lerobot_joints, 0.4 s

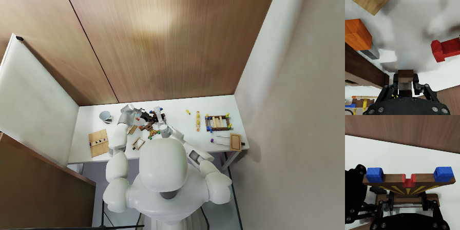R joints 42 0 -55 -62 48 26 -35, 637 70 44, 84 22 -50, 26 -97 0, 48. L joints -77 9 109 -14 126 -7 63, 630 128 21, 16 -52 -84, 96 27 1, 26. Camera -136 -29 1298, 52 -2 -85, -7 -100 -3
{"right_j1.pos": 42.3, "right_j2.pos": -0.3, "right_j3.pos": -54.8, "right_j4.pos": -61.7, "right_j5.pos": 48.4, "right_j6.pos": 25.7, "right_j7.pos": -35.0, "right_grip.pos": 68, "left_j1.pos": -76.9, "left_j2.pos": 9.3, "left_j3.pos": 109.0, "left_j4.pos": -14.3, "left_j5.pos": 125.6, "left_j6.pos": -7.2, "left_j7.pos": 63.2, "left_grip.pos": 36}

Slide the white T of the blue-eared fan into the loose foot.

{"right_j1.pos": 42.4, "right_j2.pos": -0.3, "right_j3.pos": -55.0, "right_j4.pos": -61.8, "right_j5.pos": 48.7, "right_j6.pos": 25.5, "right_j7.pos": -34.8, "right_grip.pos": 92, "left_j1.pos": -76.9, "left_j2.pos": 9.8, "left_j3.pos": 109.1, "left_j4.pos": -15.3, "left_j5.pos": 125.7, "left_j6.pos": -7.7, "left_j7.pos": 62.8, "left_grip.pos": 58}
